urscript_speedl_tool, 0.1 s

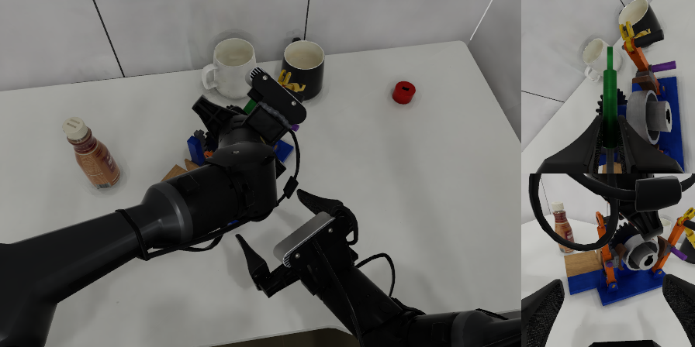R 19 520 230, -58 29 76, 79 -5 61, 99. L -31 485 367, -9 62 78, 73 57 -37, 14. Camera 687, 0 86 50, 100 0 0

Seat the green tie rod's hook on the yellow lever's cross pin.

speedl(in_tool([0.000, 0.000, 0.000, 0.00, 0.00, 0.00]), a=5) # right
rq_move(0) # right
speedl(in_tool([-0.018, -0.002, -0.008, 0.00, 0.00, 0.00]), a=5) # left
rq_move(255) # left
